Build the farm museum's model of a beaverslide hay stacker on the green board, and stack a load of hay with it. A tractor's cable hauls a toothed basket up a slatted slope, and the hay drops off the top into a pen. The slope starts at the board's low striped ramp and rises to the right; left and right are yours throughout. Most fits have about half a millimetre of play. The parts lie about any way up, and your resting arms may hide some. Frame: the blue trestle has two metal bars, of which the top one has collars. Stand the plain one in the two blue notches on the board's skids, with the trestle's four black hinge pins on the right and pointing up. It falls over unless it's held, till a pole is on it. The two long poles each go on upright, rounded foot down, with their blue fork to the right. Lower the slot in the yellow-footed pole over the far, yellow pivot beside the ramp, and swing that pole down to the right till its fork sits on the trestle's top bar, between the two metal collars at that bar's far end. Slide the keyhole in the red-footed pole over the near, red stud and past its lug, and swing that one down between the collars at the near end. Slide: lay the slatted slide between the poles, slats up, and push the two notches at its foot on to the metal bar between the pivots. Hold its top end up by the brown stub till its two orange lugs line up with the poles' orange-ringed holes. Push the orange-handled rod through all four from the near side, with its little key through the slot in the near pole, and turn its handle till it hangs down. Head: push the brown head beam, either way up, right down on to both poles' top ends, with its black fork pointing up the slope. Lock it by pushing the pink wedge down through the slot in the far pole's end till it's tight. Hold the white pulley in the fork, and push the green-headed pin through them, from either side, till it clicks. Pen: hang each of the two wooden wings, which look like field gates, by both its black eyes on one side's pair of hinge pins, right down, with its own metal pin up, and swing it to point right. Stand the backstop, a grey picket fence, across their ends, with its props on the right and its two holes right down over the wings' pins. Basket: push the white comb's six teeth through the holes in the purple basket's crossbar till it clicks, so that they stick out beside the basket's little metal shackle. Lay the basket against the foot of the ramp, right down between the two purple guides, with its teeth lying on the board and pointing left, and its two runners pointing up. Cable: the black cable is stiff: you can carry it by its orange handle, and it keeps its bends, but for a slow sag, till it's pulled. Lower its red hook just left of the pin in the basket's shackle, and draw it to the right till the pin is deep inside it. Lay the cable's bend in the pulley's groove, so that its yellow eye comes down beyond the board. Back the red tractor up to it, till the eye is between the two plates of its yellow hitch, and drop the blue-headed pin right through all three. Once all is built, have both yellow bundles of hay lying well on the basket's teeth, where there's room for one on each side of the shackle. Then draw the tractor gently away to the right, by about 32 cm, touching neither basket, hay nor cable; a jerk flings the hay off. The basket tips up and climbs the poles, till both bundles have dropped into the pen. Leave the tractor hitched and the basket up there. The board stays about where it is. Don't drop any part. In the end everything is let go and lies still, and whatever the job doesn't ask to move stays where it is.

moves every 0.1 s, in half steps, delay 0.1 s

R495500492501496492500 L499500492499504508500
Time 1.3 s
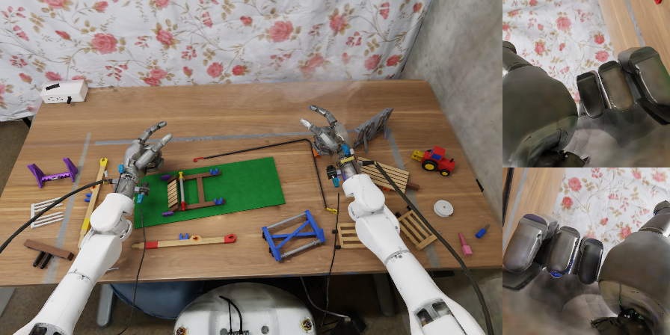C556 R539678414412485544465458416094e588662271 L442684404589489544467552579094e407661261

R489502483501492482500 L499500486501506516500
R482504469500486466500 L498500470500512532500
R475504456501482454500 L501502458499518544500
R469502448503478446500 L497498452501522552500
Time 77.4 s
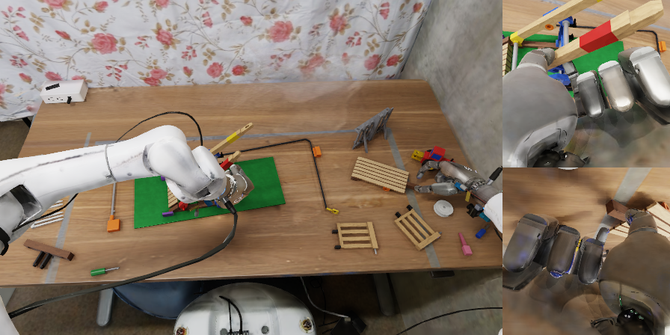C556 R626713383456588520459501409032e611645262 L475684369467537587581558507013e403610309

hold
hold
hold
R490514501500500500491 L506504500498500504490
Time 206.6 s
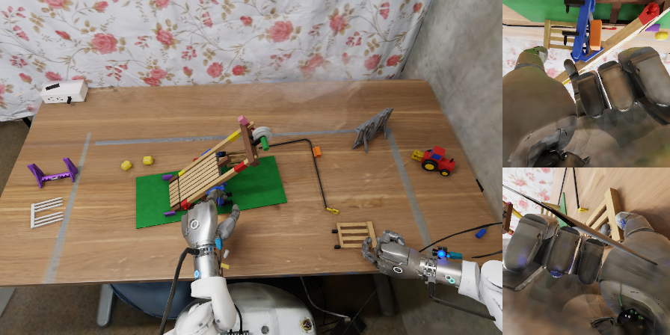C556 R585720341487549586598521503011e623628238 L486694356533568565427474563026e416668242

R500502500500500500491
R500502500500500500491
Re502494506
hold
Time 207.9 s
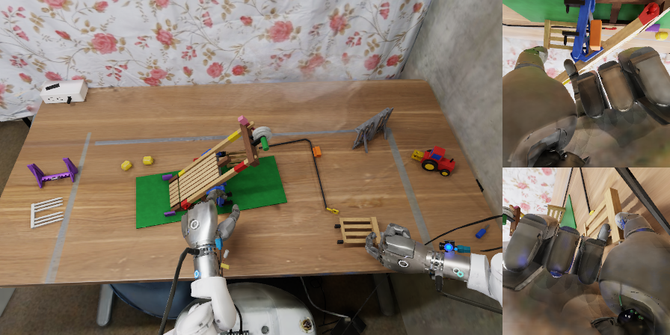C556 R583710341490557582597523497011e626615240 L486694356533568565427474563026e416668242

R395474519453512517491e502486528
R390468527451514519491
R388468531451514517491
R388476525449512515491e492490594
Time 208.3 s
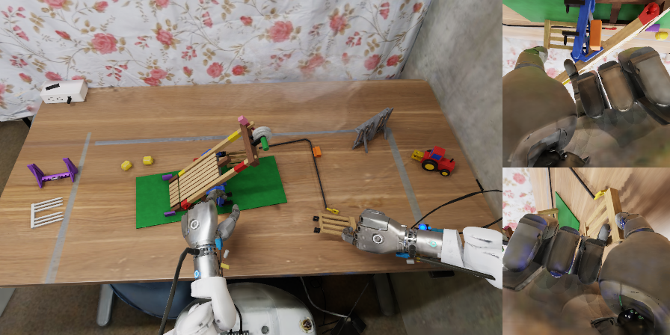C556 R564707344489582556592530474011e627612247 L486694356533568565427474563026e416668242

R395486519447512515491e489540577
R388482525443516518491e478598569
R366472533434520524491e459632582
R340464534428518527491e437642604
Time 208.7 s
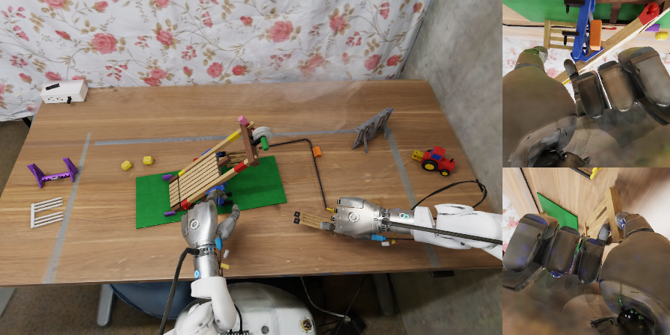C556 R553709345489595531586524455011e623619260 L486694356533568565427474563026e416668242

R319456534426514531491e422630623
R317452534428512531491e413604631
R343458534438510526491e418570615
R386476533451512517491
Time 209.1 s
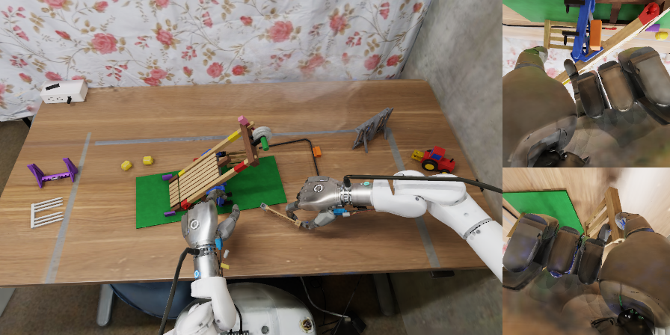C556 R524703349472595487576513436011e613637275 L486694356533568565427474563026e416668242

R426492525461512510491
R443496518469510508491
R461496516480508507491
R473496512486508505491
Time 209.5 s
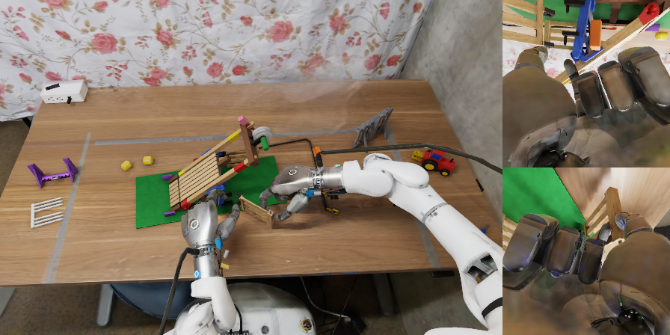C556 R512702352465588468571503430011e604642285 L486694356533568565427474563026e416668242

R487496509492506501491
R496496506
R500494506
R498492504
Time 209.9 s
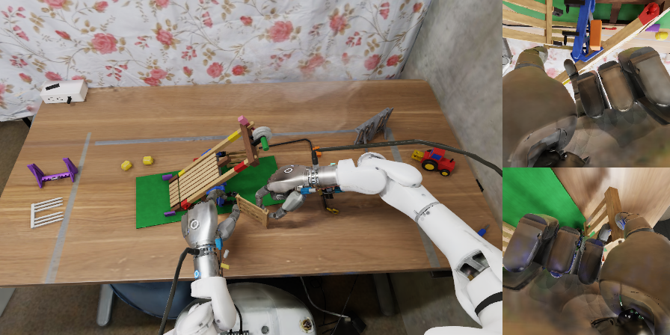C556 R511703353465587466570500428011e602643286 L486694356533568565427474563026e416668242

R498494504
R500494504
R502496504
R502498504
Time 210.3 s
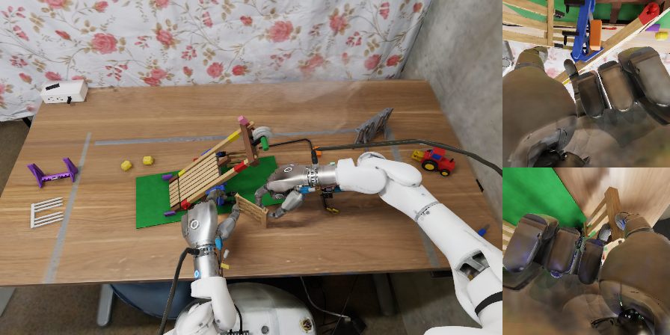C556 R510702353464587466570501428011e602643286 L486694356533568565427474563026e416668242

hold
hold
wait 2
R496500504
R492498507
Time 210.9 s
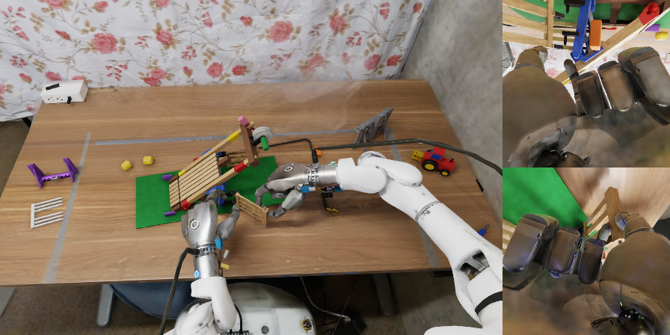C556 R511702354464587466569500428011e602643287 L486694356533568565427474563026e416668242

R488496505
R486496505
R486496507
R486496507
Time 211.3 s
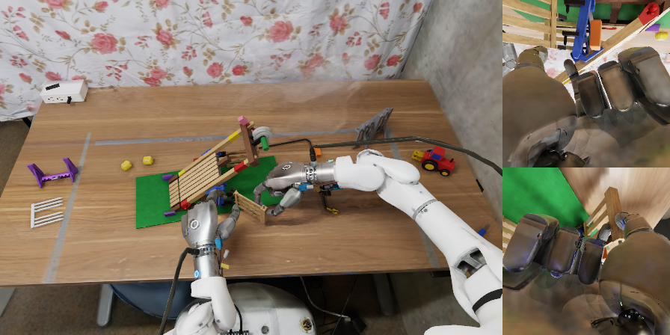C556 R509701355464587466569500428011e601643288 L486694356533568565427474563026e416668242

R492498503
R494500500
hold
hold
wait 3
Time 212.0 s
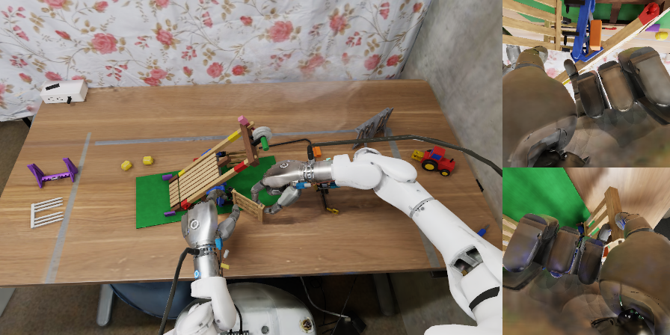C556 R508701356464587466569500428011e600643288 L486694356533568565427474563026e416668242

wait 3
R500502500
R502504500498502502491
R502506500
R500508500
R498508498
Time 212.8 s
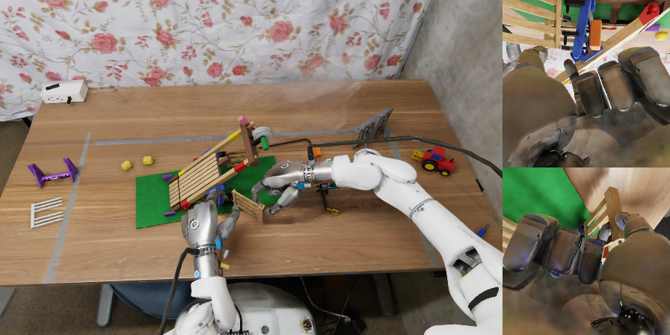C556 R508702356463586466569500427011e600643288 L486694356533568565427474563026e416668242

R500508498
R500510498
R500512498
R502514498
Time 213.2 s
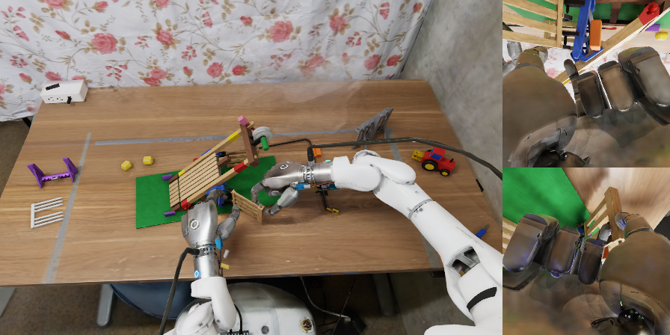C556 R507703356463586466569501428011e599644289 L486694356533568565427474563026e416668242

R504516500
R504514500
R504510498
R502508500
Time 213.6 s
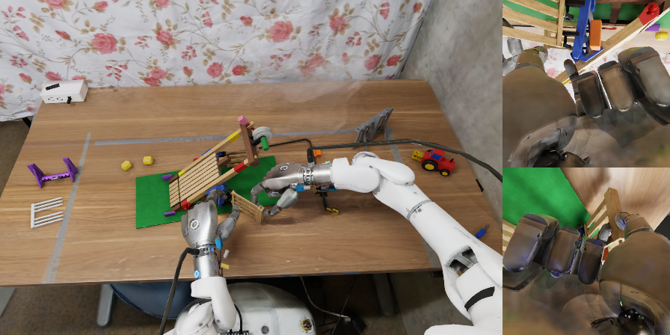C556 R507704356463586466569501428011e599644289 L486694356533568565427474563026e416668242

R502506500
R502506500
R502504500
hold
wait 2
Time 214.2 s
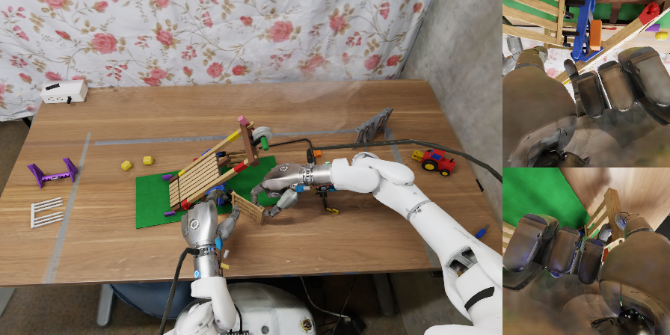C556 R508705356463586465569500427011e599644289 L486694356533568565427474563026e416668242

hold
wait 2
R500502500500500498491
R498508500
R498512500498500496491
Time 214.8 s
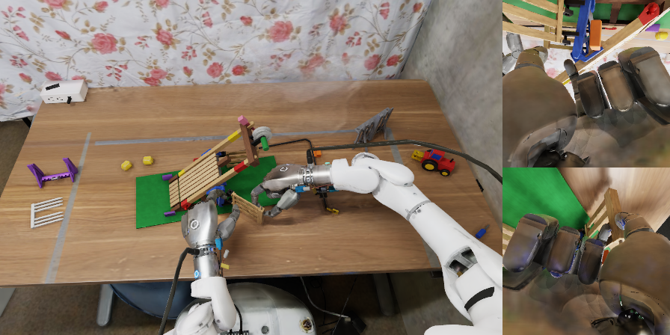C556 R508706356464587465569500427011e599644289 L486694356533568565427474563026e416668242

R498514498
R498508498
R498506498
R498504498
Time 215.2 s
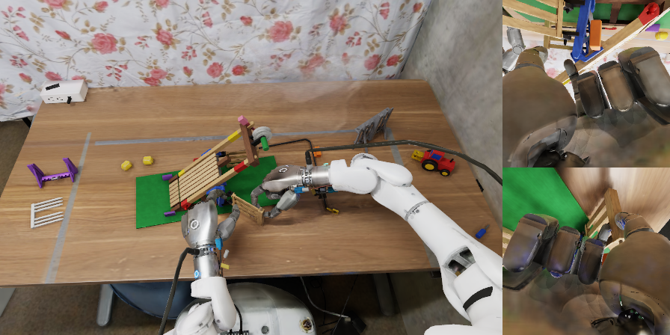C556 R508707356464587465568499427011e598645289 L486694356533568565427474563026e416668242

R500504498
R500504498
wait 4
R500502500500500498514
hold
R502498500500500498508
R500488500 Le516506471
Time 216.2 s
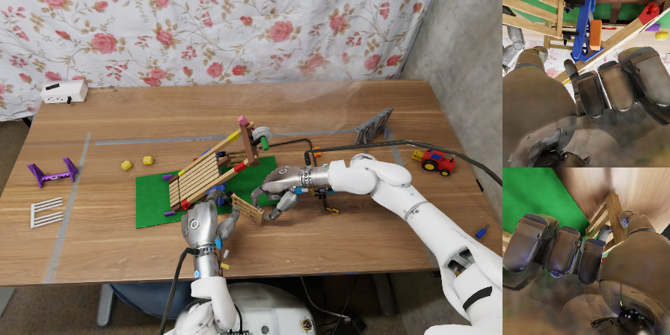C556 R508708355466587465568497427019e598645289 L486694356533568565427474563026e416668241

R502488504 Le520506465
R506486506 L496510496
R509472513 L518520497500498500485
R515460519 L542534497500500500485
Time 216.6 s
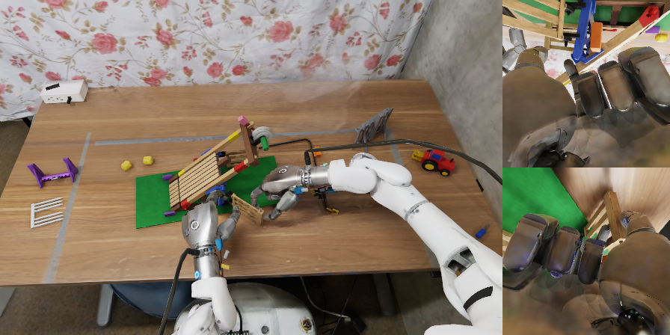C556 R508706355466587464569497427019e599644289 L487694356532568566426474562019e421670238

R530442532502508502500 L561548490498502500482e572516471
R543432541502514504500 L559550490500500500489e576514467
R572432559504530506506 L546544497
R594438568503544508506 L531530510
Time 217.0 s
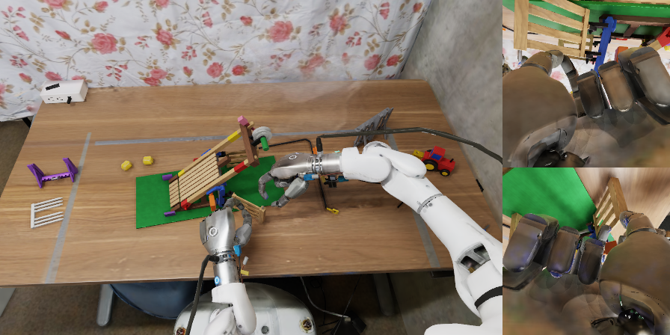C556 R516695363459586468560499420020e605639286 L498703355533568566426476562000e431672237

R610448573503550508500 L525508524
R608452573503550510500 L524504526e538502496
R610458573503552512500 L522502525e539502492
R612464573503554510500 L517508523
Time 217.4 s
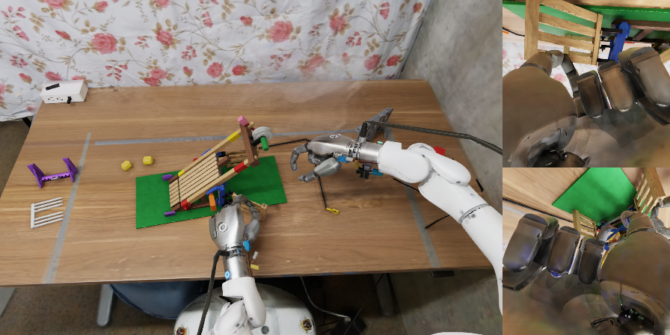C556 R537685379444582488528505404022e614634276 L503703360533567566426475562000e437672240

R612474573501554510505 L511508523
R610476573501552510505 L512502527
R611486575501554510505 L510502525
R609488577503554512500 L508504525e524500500
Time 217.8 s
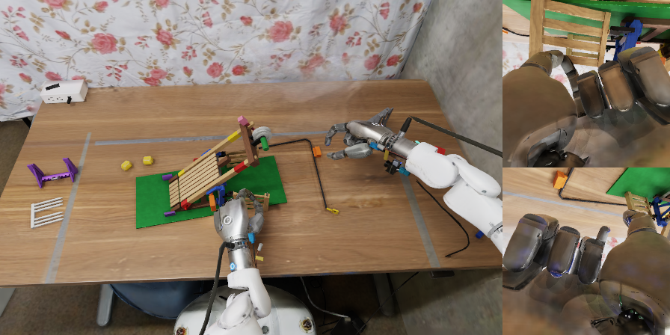C556 R560681395438578512489506401027e619631269 L504703365533567566426475562000e441672242

R607496575503554512500 L507504520e522500493
R607502577503554512500 L503508514
R605510577501554512500e476544506 L501510508
R603512579503554514500e467548520 L503504510
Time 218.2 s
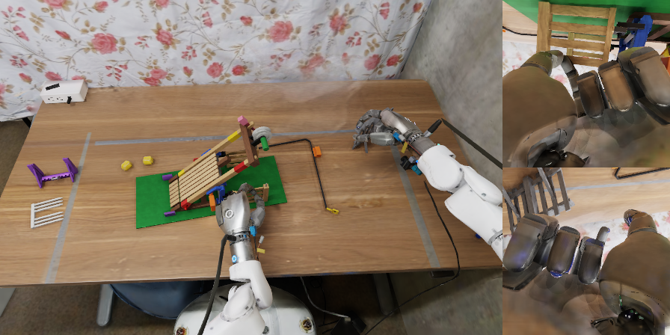C556 R582684410442573536452505412028e617635268 L505704368532567566425475562000e443672243

R593510576505548514500 L507504492
R586514570503544512500 L508504474
R567518556501534508500 L508504474
R553516548504528506500 L507504486
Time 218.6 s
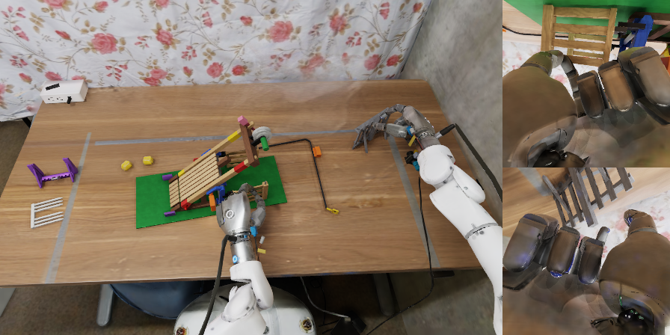C556 R599688423451568554427502431028e610642272 L505704366533567566425476562000e444672243

R536510534504520506500 L502504494e511500479
R523510521502512504500 L502504496e513500479
R511500513 L502510494
R506494506 L500508496
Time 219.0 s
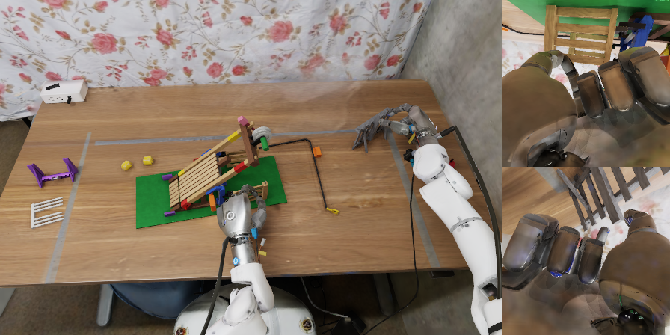C556 R605691427455567559421500439028e606645277 L505703366533567566426475562000e445672241

R502490504 L502504496
R500492504
R500492504
R500492502
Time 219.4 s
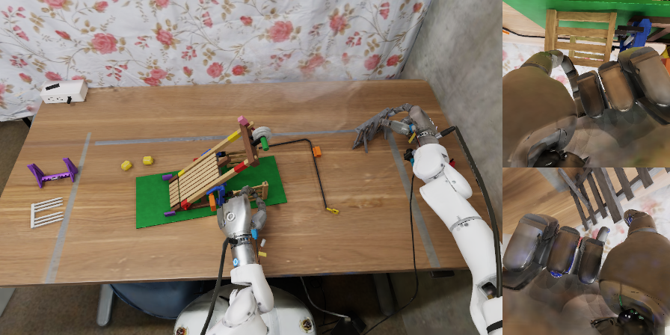C556 R605691427455567559421501439028e606645277 L506704366533568566426475562000e445672240

R500494502
R500496502
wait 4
R495508508500502500496
R491514515
